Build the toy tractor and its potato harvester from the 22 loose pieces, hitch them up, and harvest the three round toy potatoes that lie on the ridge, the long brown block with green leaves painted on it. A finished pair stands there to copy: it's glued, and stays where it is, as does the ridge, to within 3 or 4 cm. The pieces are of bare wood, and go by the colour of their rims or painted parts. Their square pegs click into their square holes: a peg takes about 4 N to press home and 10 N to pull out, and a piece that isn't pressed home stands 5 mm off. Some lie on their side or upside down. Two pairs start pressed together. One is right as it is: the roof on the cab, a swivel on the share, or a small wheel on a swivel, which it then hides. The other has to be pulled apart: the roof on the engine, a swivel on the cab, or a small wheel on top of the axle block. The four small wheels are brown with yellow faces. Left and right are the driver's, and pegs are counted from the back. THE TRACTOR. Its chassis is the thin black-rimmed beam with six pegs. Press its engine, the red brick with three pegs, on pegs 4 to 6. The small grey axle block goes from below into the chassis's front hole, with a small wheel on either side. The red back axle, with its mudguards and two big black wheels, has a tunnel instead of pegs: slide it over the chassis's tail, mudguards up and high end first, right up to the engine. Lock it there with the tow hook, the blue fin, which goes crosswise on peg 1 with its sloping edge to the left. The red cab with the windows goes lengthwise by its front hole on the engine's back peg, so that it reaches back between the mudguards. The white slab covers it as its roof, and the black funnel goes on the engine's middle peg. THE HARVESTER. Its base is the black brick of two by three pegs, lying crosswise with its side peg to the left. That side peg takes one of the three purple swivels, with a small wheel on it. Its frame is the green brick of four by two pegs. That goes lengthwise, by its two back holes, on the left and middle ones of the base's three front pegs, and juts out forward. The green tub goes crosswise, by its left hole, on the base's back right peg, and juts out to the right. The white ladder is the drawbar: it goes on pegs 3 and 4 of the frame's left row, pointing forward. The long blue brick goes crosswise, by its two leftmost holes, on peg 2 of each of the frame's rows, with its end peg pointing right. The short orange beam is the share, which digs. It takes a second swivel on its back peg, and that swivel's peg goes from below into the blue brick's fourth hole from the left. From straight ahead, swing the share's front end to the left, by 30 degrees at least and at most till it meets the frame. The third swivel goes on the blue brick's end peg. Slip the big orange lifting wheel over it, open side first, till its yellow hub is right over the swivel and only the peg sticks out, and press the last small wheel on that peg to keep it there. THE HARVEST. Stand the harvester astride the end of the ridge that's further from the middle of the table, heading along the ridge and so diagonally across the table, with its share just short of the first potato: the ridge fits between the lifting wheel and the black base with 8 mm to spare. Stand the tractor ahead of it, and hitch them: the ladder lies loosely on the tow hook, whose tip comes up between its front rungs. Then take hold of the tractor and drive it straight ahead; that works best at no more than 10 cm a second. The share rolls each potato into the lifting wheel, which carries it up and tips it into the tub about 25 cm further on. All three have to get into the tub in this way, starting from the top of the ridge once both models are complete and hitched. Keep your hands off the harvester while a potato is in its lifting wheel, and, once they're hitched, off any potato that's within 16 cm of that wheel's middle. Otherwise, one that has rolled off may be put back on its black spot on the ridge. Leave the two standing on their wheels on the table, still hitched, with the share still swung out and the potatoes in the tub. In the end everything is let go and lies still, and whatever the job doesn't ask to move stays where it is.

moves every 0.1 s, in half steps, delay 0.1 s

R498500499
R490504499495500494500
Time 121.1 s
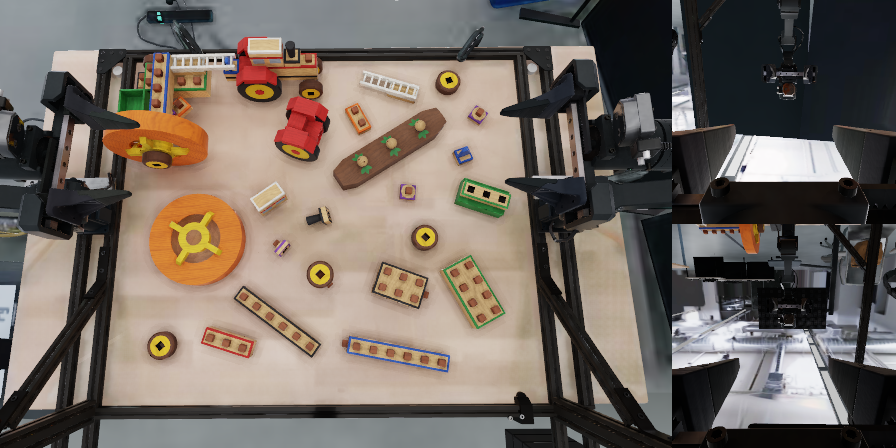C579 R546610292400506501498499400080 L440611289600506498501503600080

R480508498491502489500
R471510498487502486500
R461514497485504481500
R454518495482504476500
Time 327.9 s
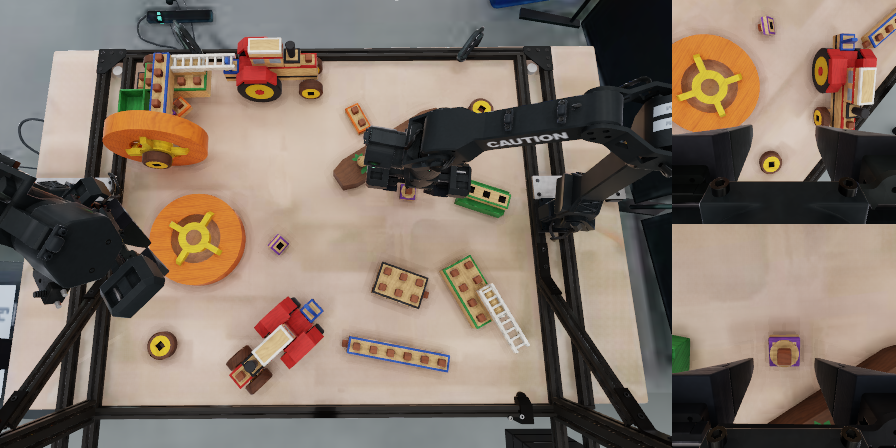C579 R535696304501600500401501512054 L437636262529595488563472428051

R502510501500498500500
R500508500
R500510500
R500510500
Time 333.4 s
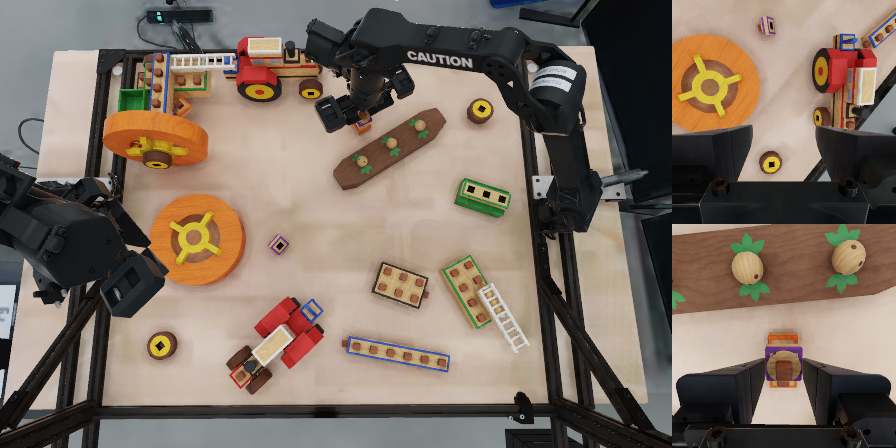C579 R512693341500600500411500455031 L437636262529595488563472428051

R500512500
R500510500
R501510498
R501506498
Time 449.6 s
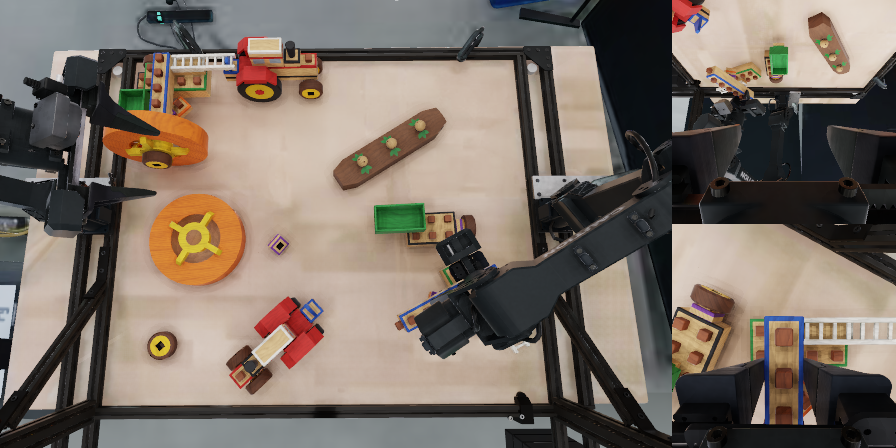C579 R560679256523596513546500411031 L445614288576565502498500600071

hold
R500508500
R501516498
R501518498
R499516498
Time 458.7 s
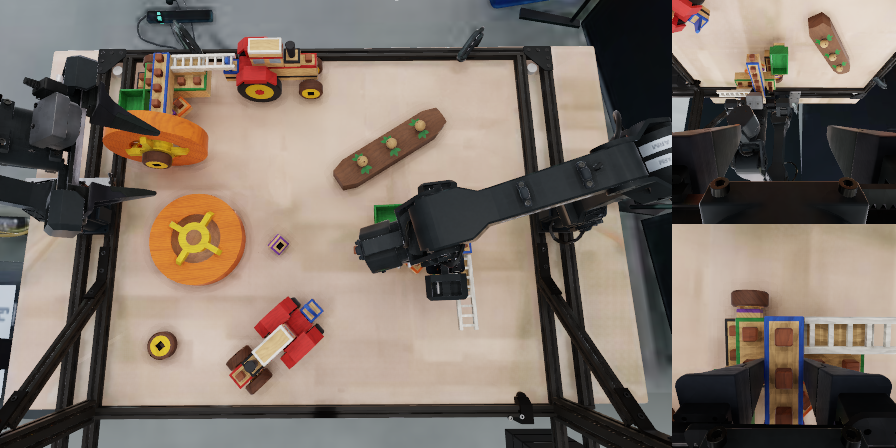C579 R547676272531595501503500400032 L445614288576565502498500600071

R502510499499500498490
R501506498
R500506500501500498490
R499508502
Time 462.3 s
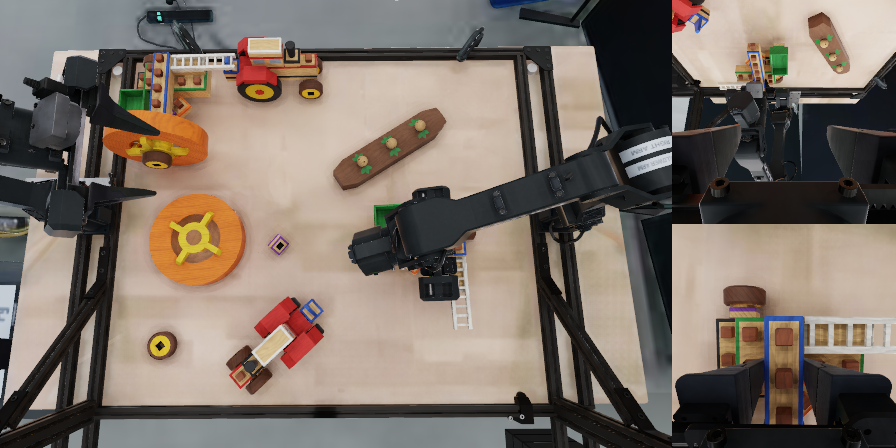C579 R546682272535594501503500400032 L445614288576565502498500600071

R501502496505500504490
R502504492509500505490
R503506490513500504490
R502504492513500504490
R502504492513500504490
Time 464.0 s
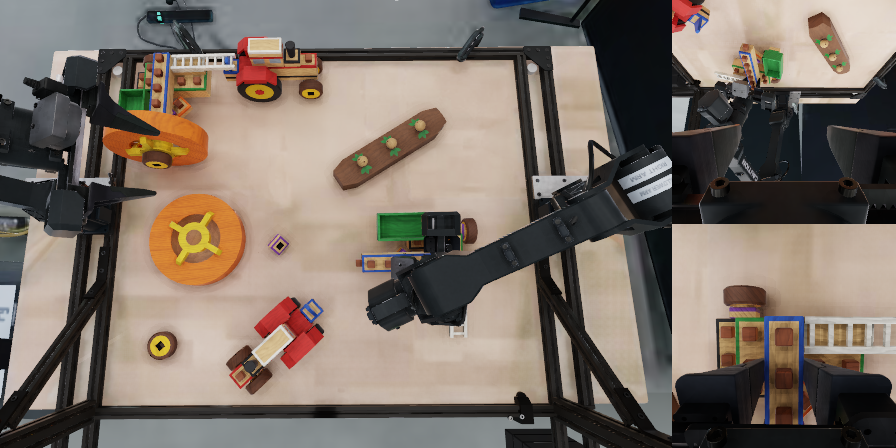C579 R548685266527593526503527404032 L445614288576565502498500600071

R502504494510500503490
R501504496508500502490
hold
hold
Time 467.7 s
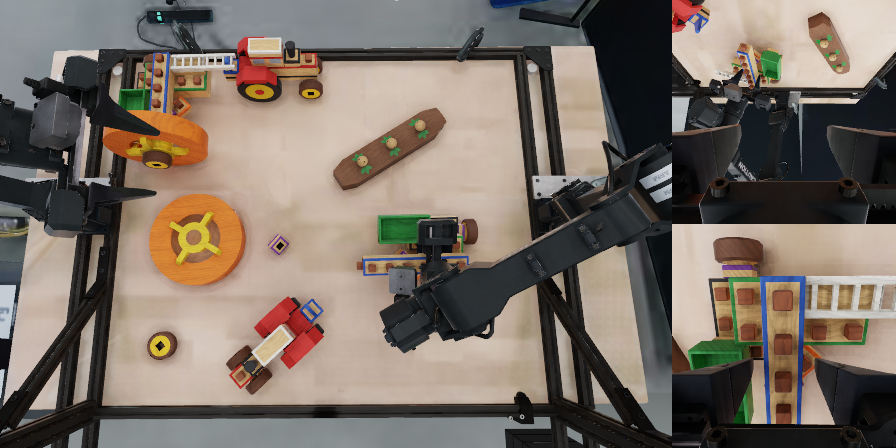C579 R540686265502595532502532405054 L445614288576565502498500600071

R499500502499498502460
R502502501500500500460
R500500500500500500469
R500500500500500500469
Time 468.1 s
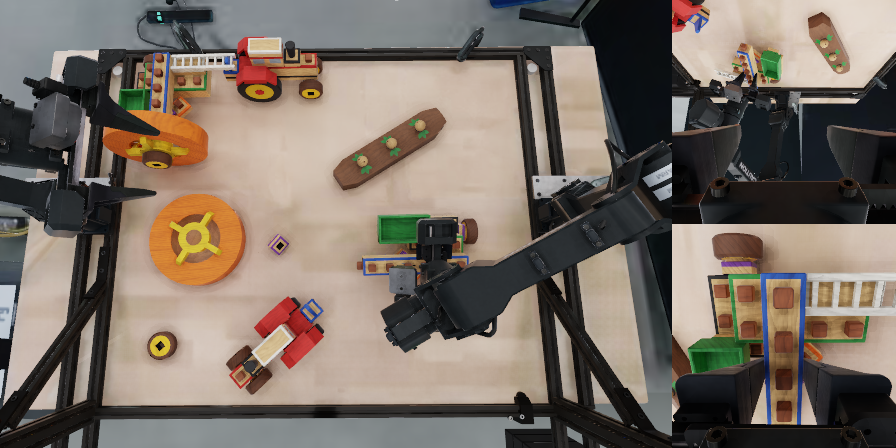C579 R539686265500595532502532405031 L445614288576565502498500600071

R500500500500500500469
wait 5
R494468500498504501490
R489436501495506503490
R475420507486516511490
R468426511481522515490
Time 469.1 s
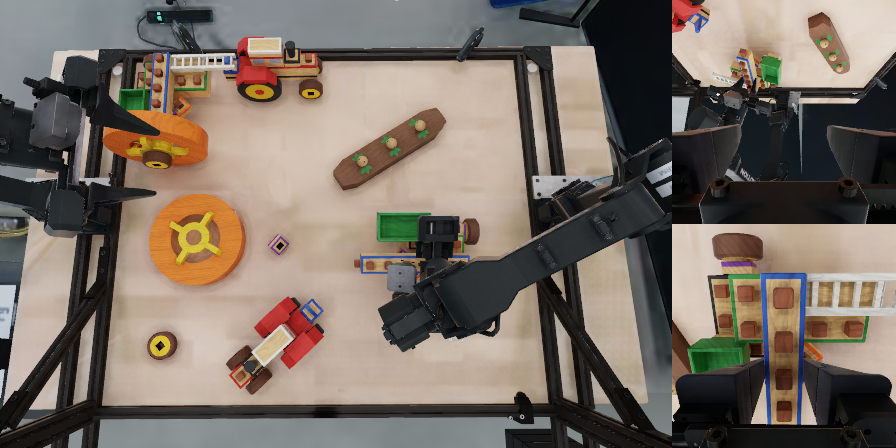C579 R538678265500596529498529404031 L445614288576565502498500600071

R460430515476526518490
R462430516476526518490
R467428521477526520490
R468426524477526520490
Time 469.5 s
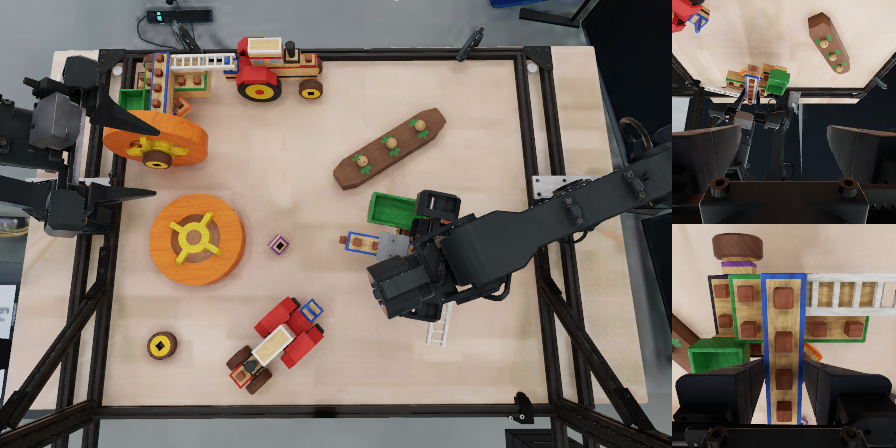C579 R530665268493599515478513403031 L445614288576565502498500600071

R471424527477524520490
R473422529477524520490
R479424529481522522490
R483428528482520520490
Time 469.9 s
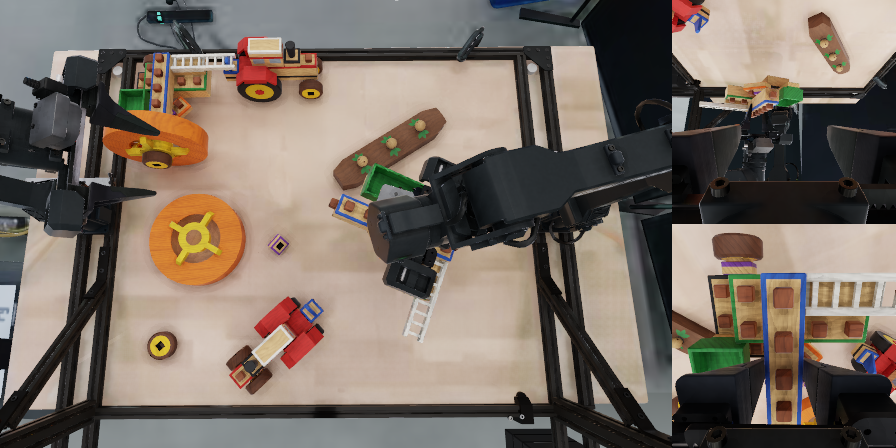C579 R524650274481598502461495408031 L445614288576565502498500600071

R491456516490510512490
R498482506496504505490
hold
hold
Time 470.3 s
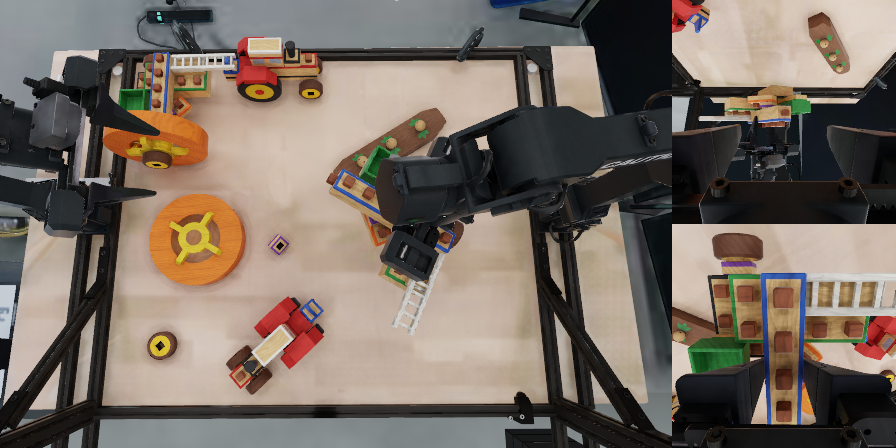C579 R523644277475597498456487411031 L445614288576565502498500600071

R500496500
hold
R495502503498500501490
R487510509494506507490
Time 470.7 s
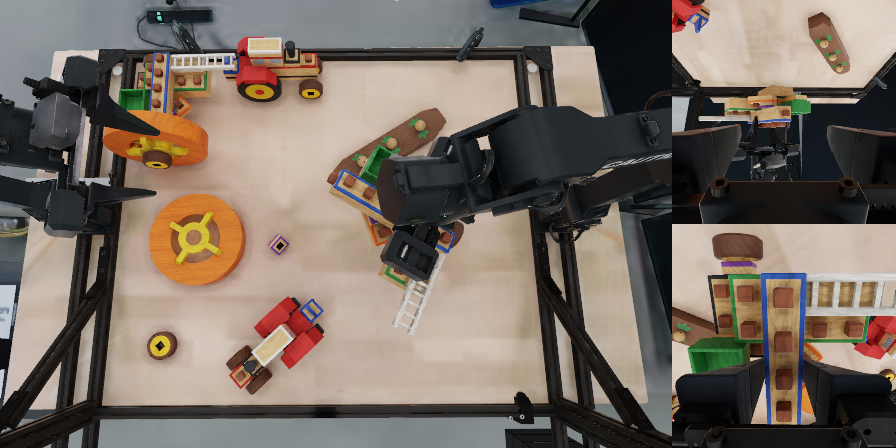C579 R523643277474597498455487412031 L445614288576565502498500600071

R478524519490512512490
R472534525486516519490
R468540532483520522490
R470542537483520524490
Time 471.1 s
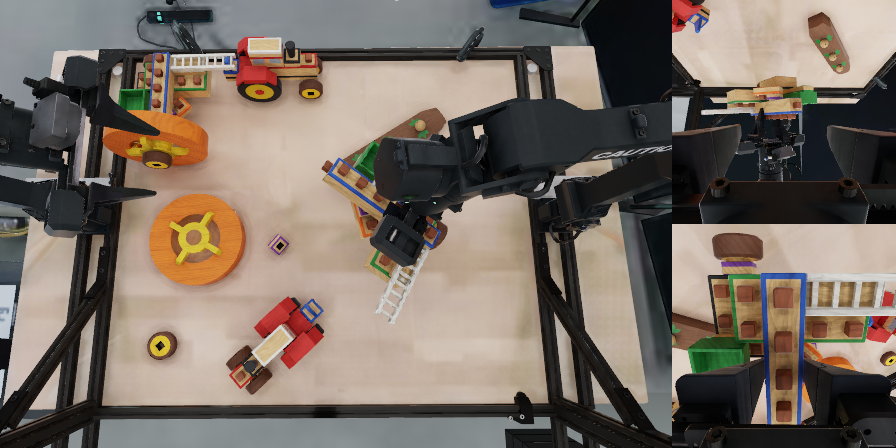C579 R519649281466594494450476417031 L445614288576565502498500600071

R476538539483518524490
R484534535486516521490
R490526528491512518490
R495518517495508511490
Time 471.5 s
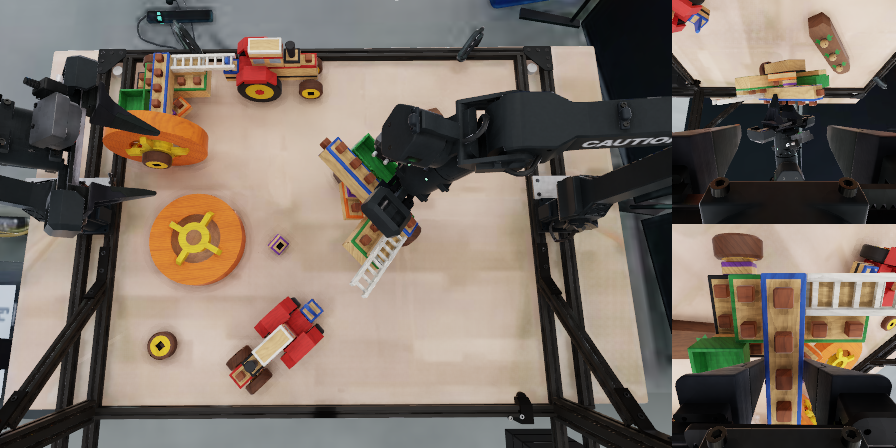C579 R515657289451587490444460427031 L445614288576565502498500600071

R498506508496502505490
hold
hold
hold
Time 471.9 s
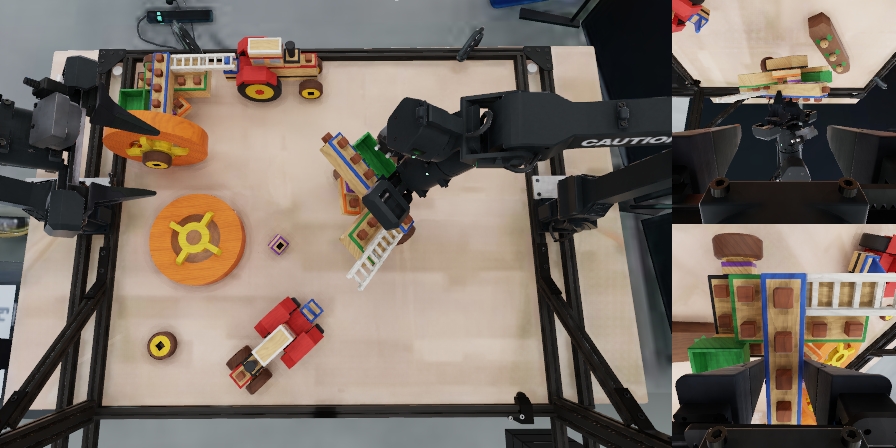C579 R514658290448585489444456429031 L445614288576565502498500600071

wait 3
L509506498
L529526494503508503500
L553552489506516508500
L573582484507524512500
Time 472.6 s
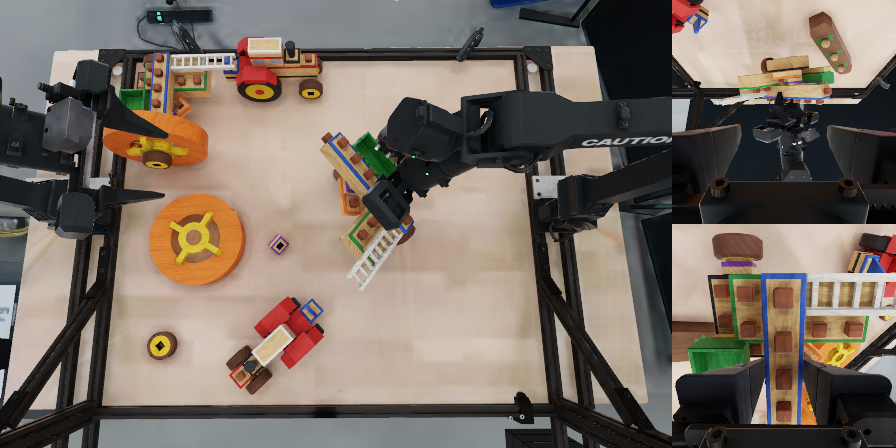C579 R514658290448584489444456429031 L448617288576566501500499600071

L585608481506530514500
L587630482506534514500
L578650483506536514500
L561664484506538514500
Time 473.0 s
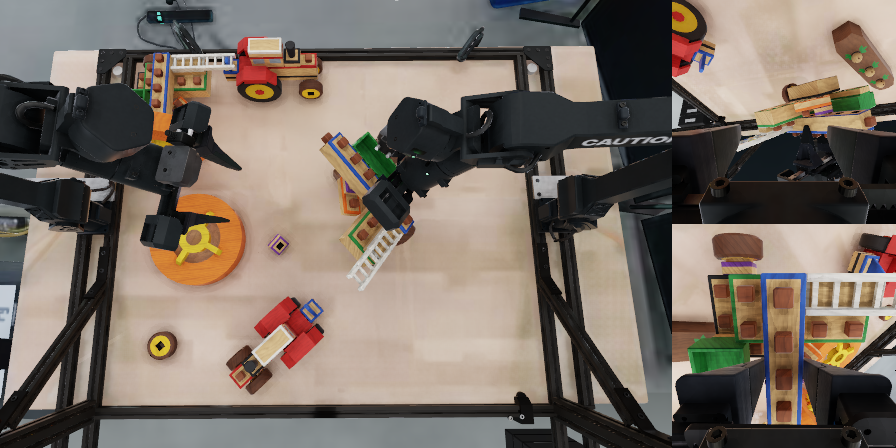C579 R514658290448584489445456429031 L464640284567573488522496598071

L540670485503540511500
L517662486502538509500
L500648487500536506500
L485628487498530506500
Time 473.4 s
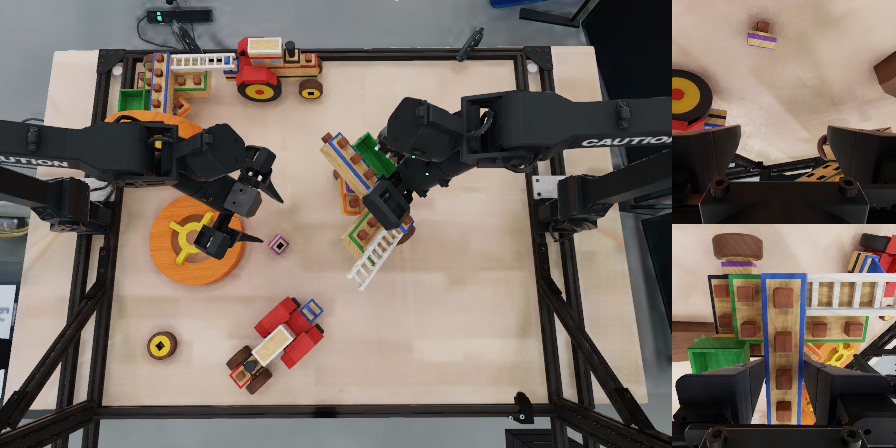C579 R514658290448584489445456429031 L470673281556578473547497588071

L479604487497526503500
L476576491498520501500
L485544494498512499500
L493518496
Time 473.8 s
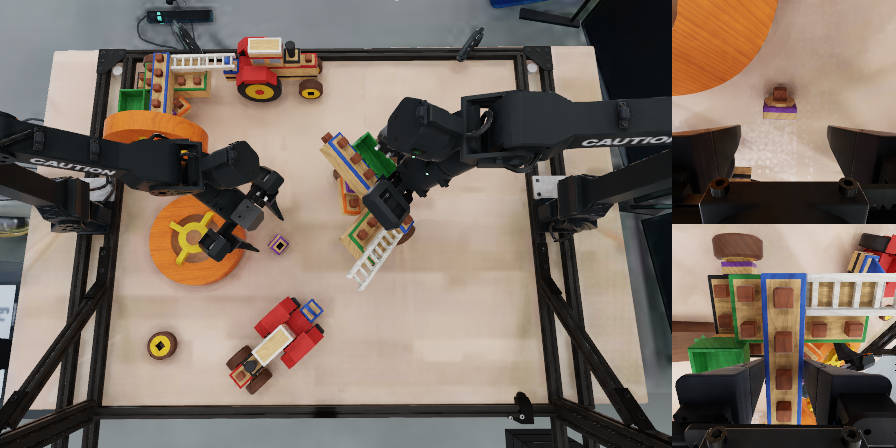C579 R514658290448584489445456429031 L466692279550578463560500580071

L499504498
hold
hold
hold
L505504497500500500484
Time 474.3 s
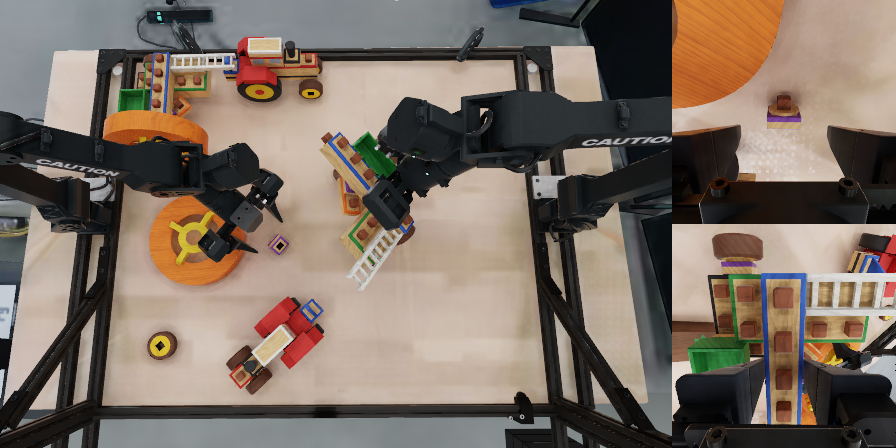C579 R514658290448584489445456429031 L465693279549578462561500579071

L506510495500500500484
L508512494500500500490
L507510496
L506508495
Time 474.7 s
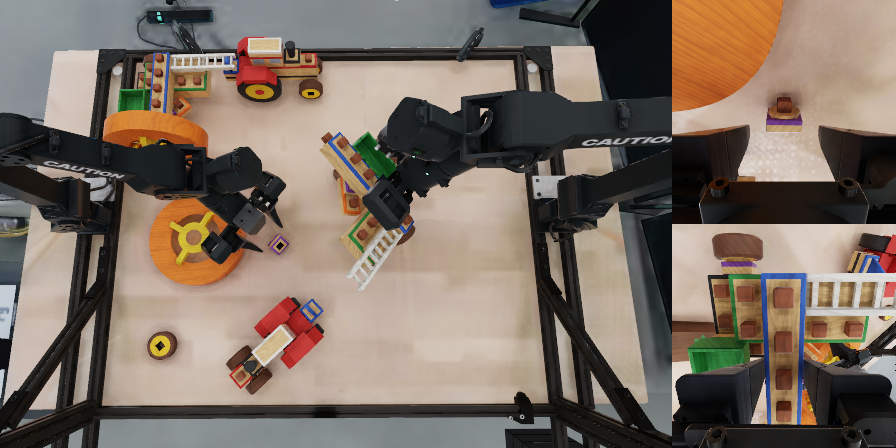C579 R514658290448584489445456429031 L466695278549578462561500579056

L506508495
L506506495
L505508497
L505508497
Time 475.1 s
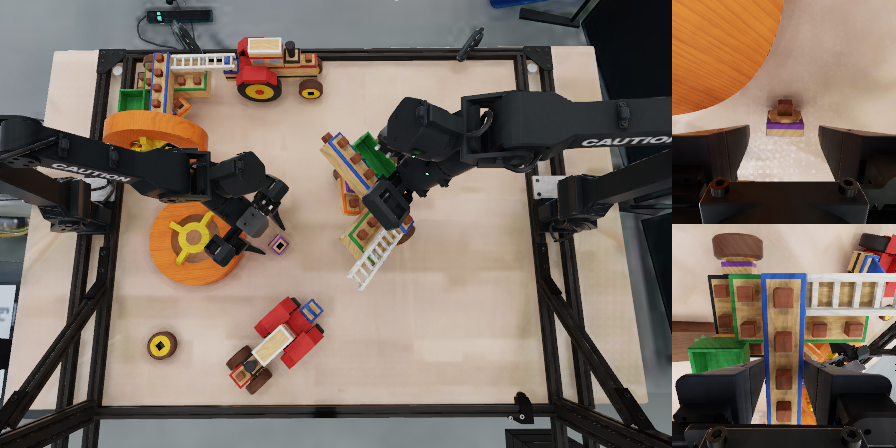C579 R514658290448584489445456429031 L467696277549578462562500579056

L505508497
L505506497
L505506497
L506506495
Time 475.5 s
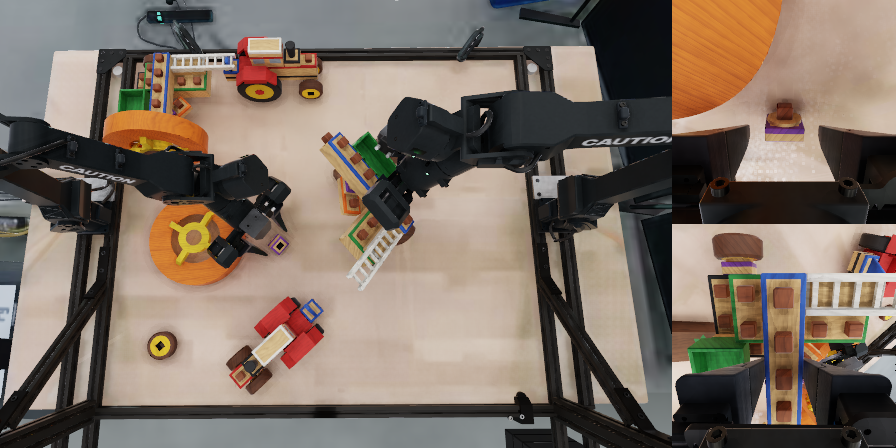C579 R514658290448584489445456429031 L468698277549578462561500579056

L505506497
L505508497
L507508498
L505504497
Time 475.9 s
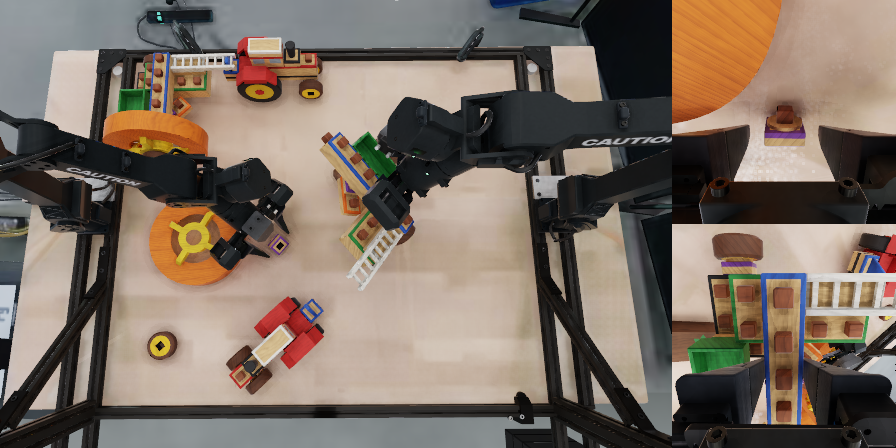C579 R514658290448584489445456429031 L469699276549578462561500579056

L502500499498498499460
L500500500498498499460
L500500500500500500460
L500500500500500500470
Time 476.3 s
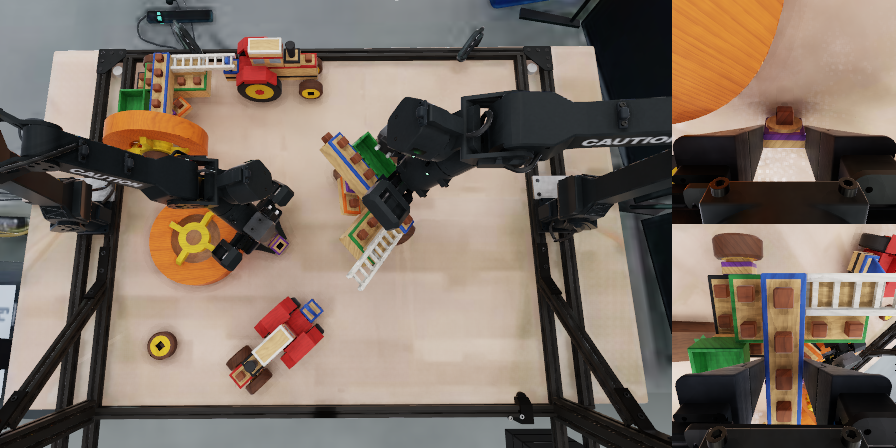C579 R514658290448584489445456429031 L469700276550578462561500579031

L500498500500500500470
L500500500500500500470
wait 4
L501464502502500499490
L503428503
